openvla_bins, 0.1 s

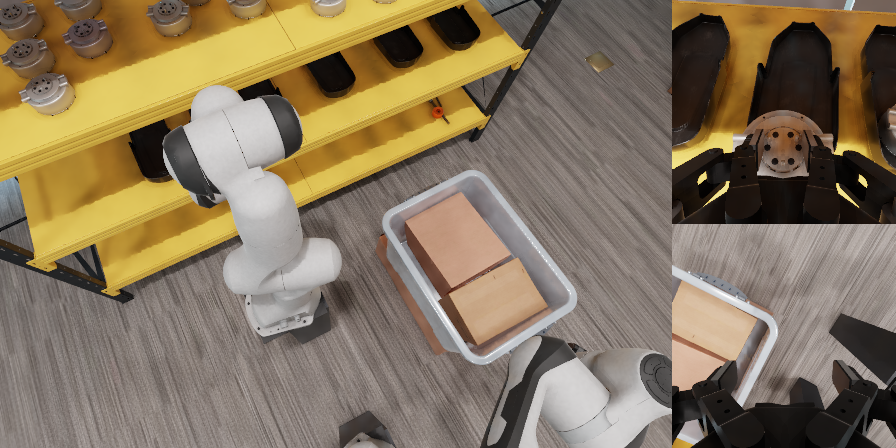R 438 325 825, 0 36 93, -56 77 -30, 85. L -371 -266 1203, -35 -24 91, 85 -48 20, 34. Camera 1167, 0 -37 -93

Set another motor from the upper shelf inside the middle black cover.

128 128 128 128 128 128 254 126 120 137 128 129 129 1
